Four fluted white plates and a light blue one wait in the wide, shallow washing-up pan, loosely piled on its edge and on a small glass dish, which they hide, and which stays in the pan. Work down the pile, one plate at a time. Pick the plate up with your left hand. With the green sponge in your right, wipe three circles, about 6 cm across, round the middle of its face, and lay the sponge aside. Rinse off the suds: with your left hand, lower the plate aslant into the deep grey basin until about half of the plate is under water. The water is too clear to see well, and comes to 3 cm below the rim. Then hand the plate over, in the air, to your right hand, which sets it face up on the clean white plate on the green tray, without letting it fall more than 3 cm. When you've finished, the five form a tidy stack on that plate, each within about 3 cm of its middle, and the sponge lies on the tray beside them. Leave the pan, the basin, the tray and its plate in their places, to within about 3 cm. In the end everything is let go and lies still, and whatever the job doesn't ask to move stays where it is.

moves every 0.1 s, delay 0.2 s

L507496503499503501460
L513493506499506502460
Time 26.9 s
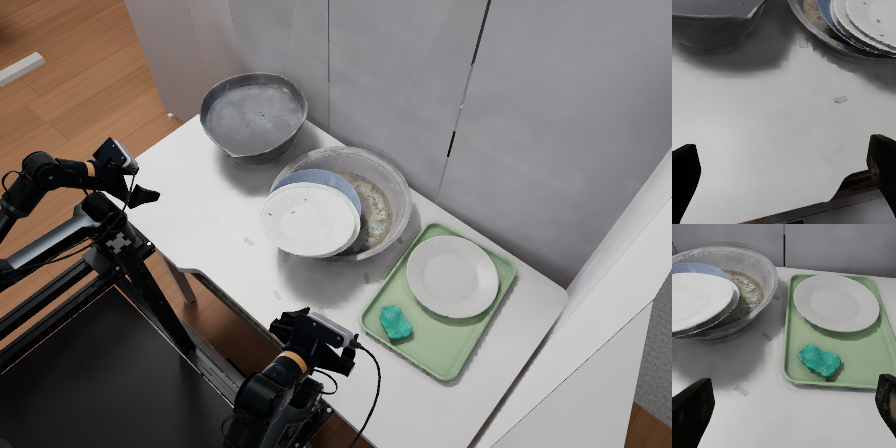C556 R495734351545552573585499448100 L389742442560569541561493421100

L526487510498511503460
L536480513499515503465
L532481511499512501478
L535482508500512501493
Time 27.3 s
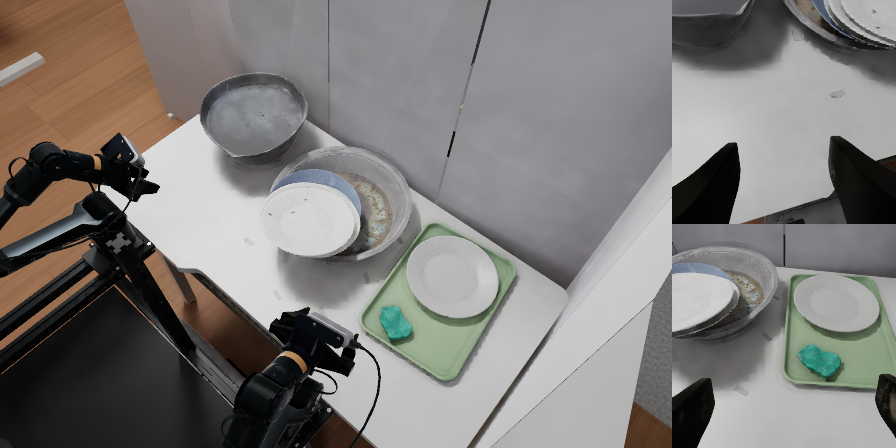C556 R495734351545552573585499448100 L393741444558574534556494417045

L539483507499512502500
L541483508499511502500
L542483509500510502500
L544484507500511502500
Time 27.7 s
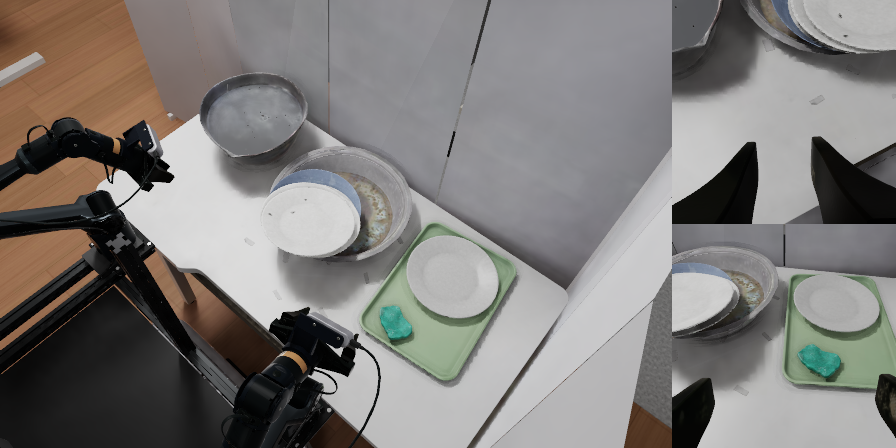C556 R495734351545552573585499448100 L404736445559577522541494409031

L544485504500512502500
L545486501500511502500
L546486499500511503500
L545487499501510502500
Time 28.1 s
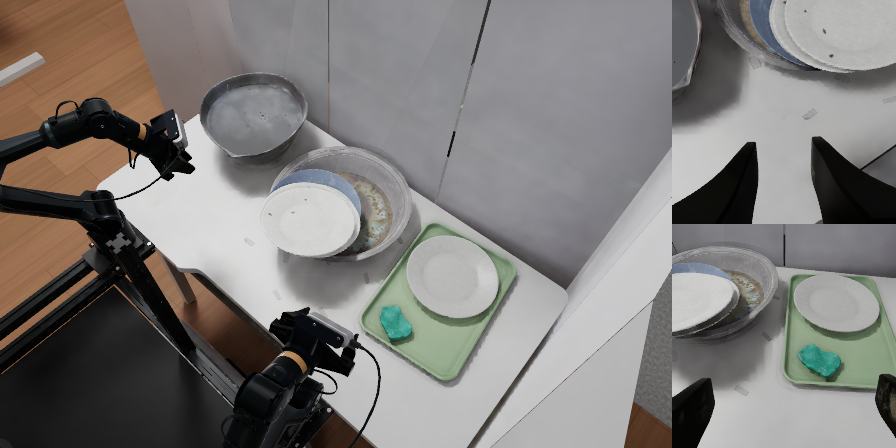C556 R495734351545552573585499448100 L417733448557581515530496405031

L545488500501510503500
L545490500502510503500
L543491499502509503500
L538492497502509504500
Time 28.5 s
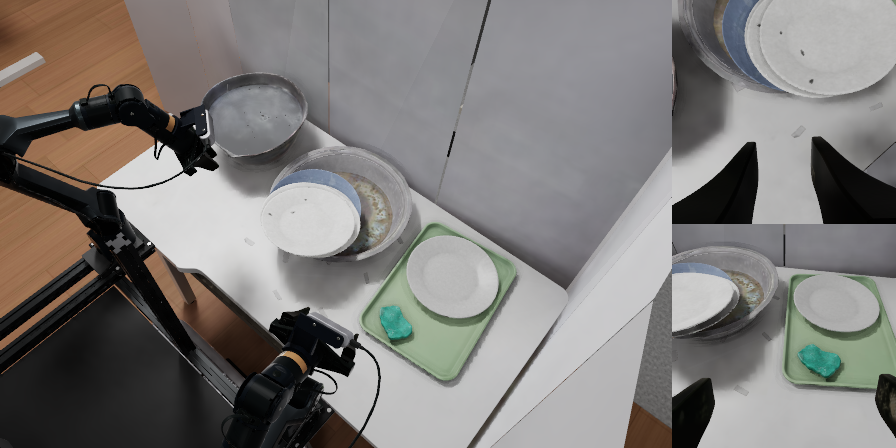C556 R495734351545552573585499448100 L432729447554584507519496402031

L533494497501508504500
L528495497501507503500
L523496497501506502500
L518497497501505502500
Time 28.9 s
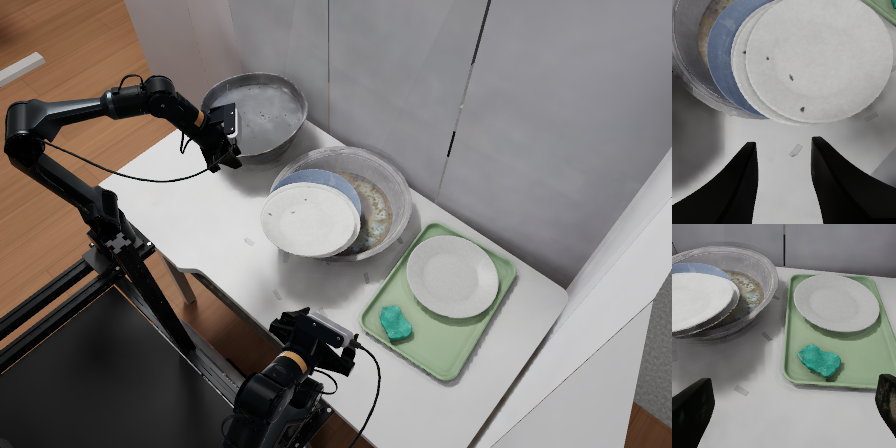C556 R495734351545552573585499448100 L445728446551586503510498401031

L515497498501504502500
L512497498501504501500
L511498498501503501500
L510498498501503501500
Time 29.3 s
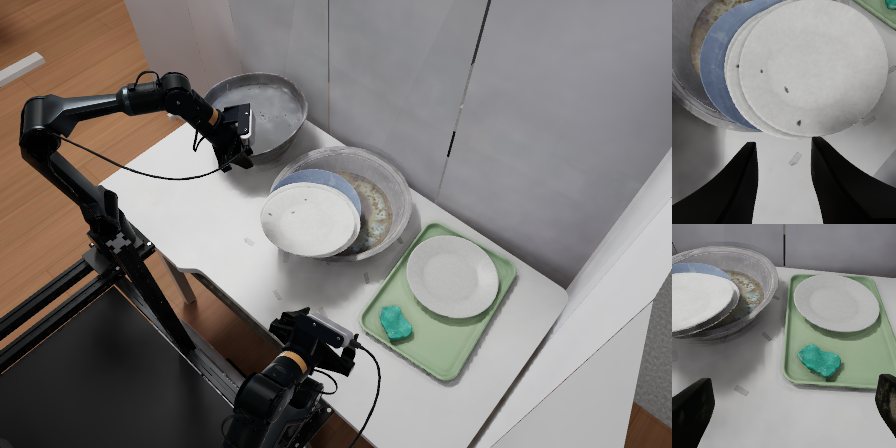C556 R495734351545552573585499448100 L451727446549587501506498400031

L510498498501503501500
L510498499501503501500
L508498499
L505498499
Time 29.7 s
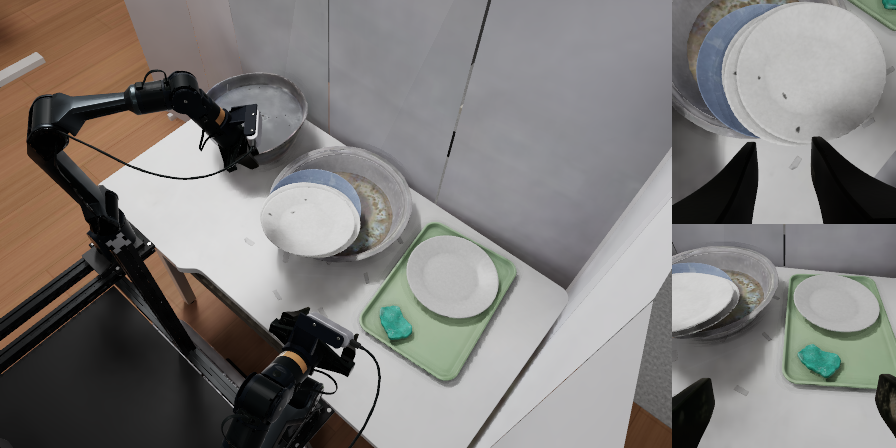C556 R495734351545552573585499448100 L454727445548588501503499400031

L502499499
L501499499
L502499499
L502499499
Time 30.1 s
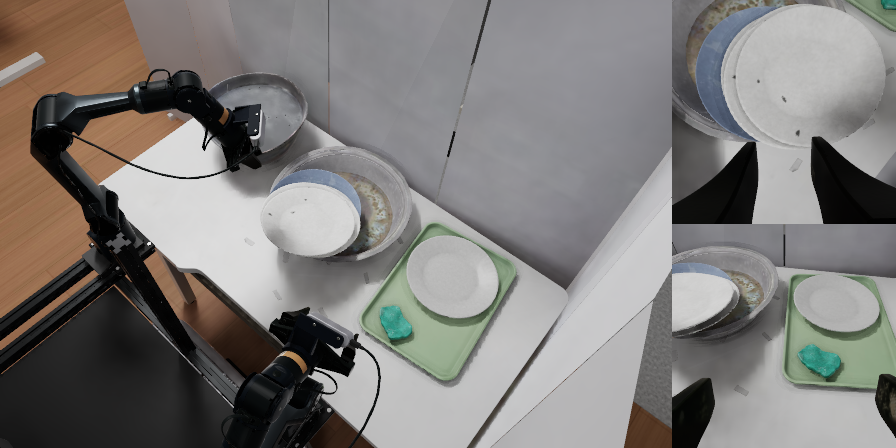C556 R495734351545552573585499448100 L455727445548588500502499400031

hold
hold
hold
hold
R500502503498499500472 L501502497497498499489
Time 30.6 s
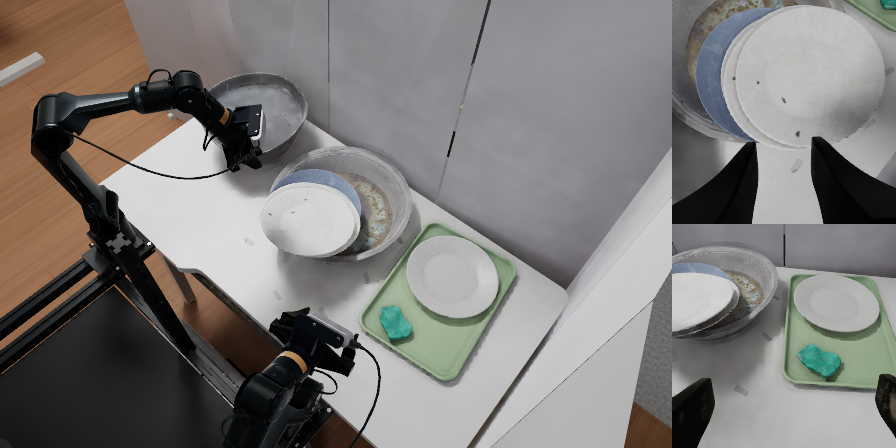C556 R495734351545552573585499448100 L455726445548588500501500400031

R501504506496498500472 L502504494494495497489
R502507511492496500485 L504508489490490495495
R503510515489495499500 L506511484486486492500
R504512518487493499500 L508510480483484490500
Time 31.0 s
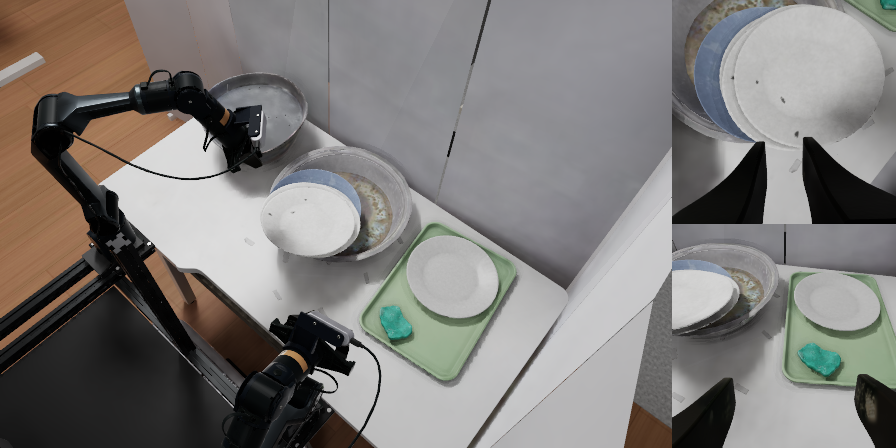C556 R495735352543555572586498449073 L455728444548588499504497400021

R505513519486492499500 L509509480482483489500
R507514520486491499500 L509509480481482488500
R508515520486491499500 L509508480481482488500
R510516519486491499500 L509508481481482489500
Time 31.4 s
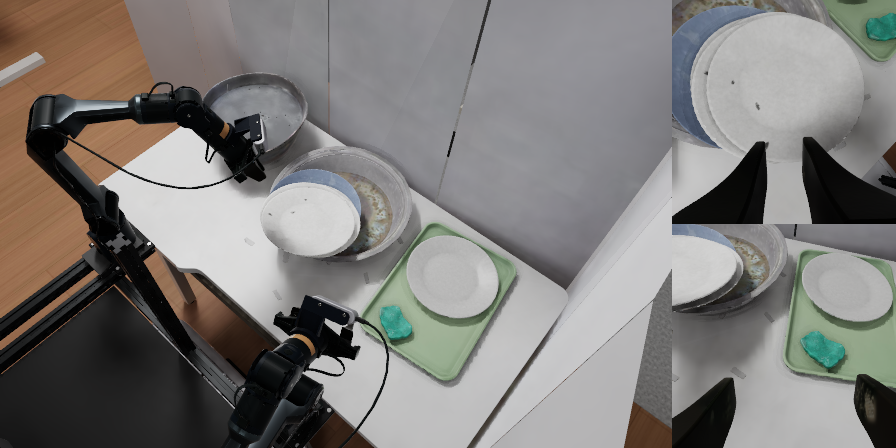C556 R496738357538564566589492456073 L457733439555584494518482403021

R511516518485491498500 L509507482481482489500
R513516516485490498500 L508507483481482489500
R514515516486489498500 L507506483481482489500
R514514517487488499500 L507506484481481489500
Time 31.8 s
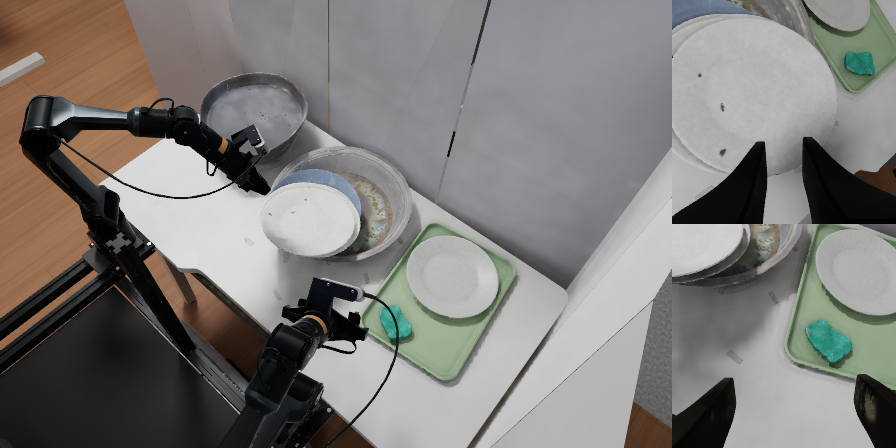C556 R499745362532577555593485467073 L459738431565576490534460415021

R514512518488488500500 L507506485481481489500
R517513516488489499500 L506506486481481489500
R518514515488490499500 L505506486482481489500
R519515515488489500500 L504505487482481490500
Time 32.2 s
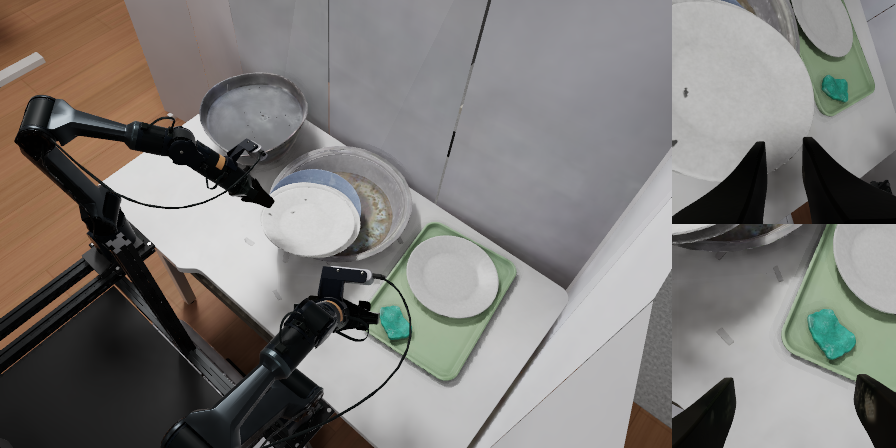C556 R502751366525585546597483480073 L461741426572569489543444429021

R520515514488489500500 L504505488481481490500
R522516513488488500500 L504505489481482490500
R522517512489489501500 L503507489481482490500
R524518511489488501500 L502509490481481491500
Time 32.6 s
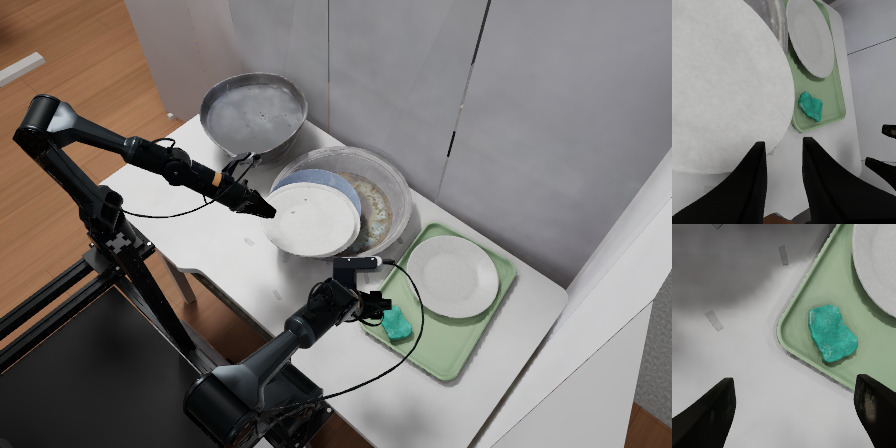C556 R507757370518592536598483495073 L462744420580559491548428450021

R524519511489488501500 L501510490481481492500
R524520511489488501500 L501510491482481492500
R525521510489488501500 L500510492482480492500
R526522508489487501500 L499510493482480492500
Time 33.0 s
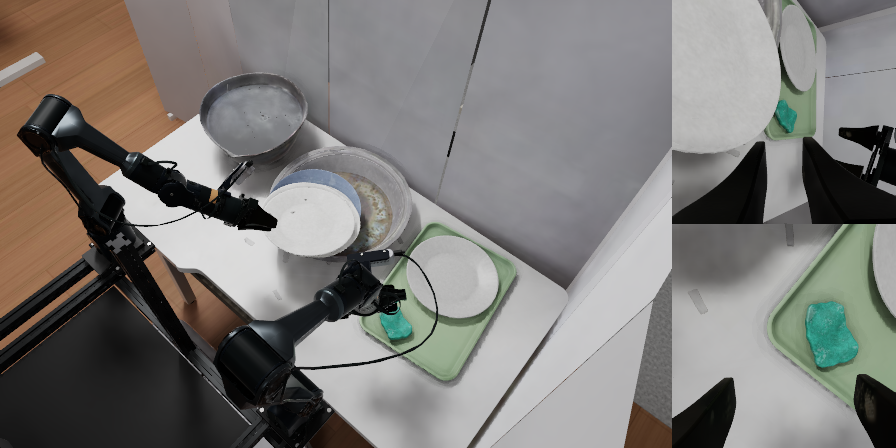C556 R514764373510597524599487510073 L463747415586551495548416474021

R527524507489487501500 L498510494483480492500
R527526506489486502500 L497510495483481492500
R527528506488486502500 L496511495483481491500
R525530505490488501500 L496512496483481491500
